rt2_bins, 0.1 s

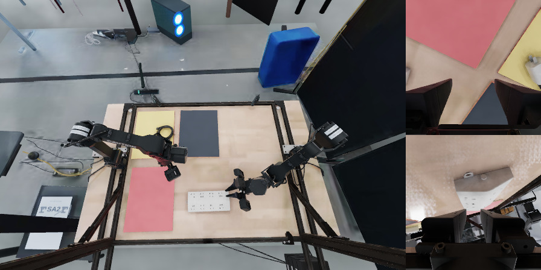R -168 -101 59, -18 81 -56, -97 -3 26, 21. L -36 181 104, 1 -2 -100, 88 47 0, 61. Camera -263 20 929, 42 -1 -91, -2 -100 0

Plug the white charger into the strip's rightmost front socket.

0 128 129 127 130 129 127 191 148 137 124 141 143 148 57
